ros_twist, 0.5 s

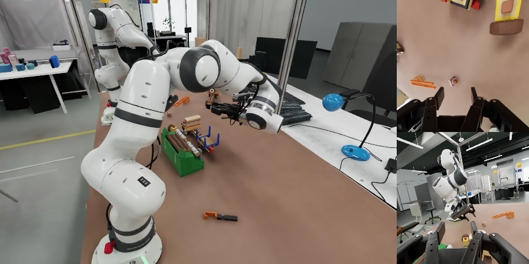R 450 -97 293, -49 87 -3, 86 49 -15, 56. L 286 283 136, 24 50 -83, -81 -37 -46, 56. Camera 53 -936 716, 30 79 -53, 93 -36 0

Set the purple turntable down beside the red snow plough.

right_twist: {linear: {x: -0.062, y: 0.106, z: 0.011}, angular: {x: -0.57, y: -0.37, z: 0.08}}
right_gripper: {position: 0.056}
left_twist: {linear: {x: 0.004, y: 0.058, z: -0.021}, angular: {x: 0.29, y: 0.20, z: -0.59}}
left_gripper: {position: 0.055}
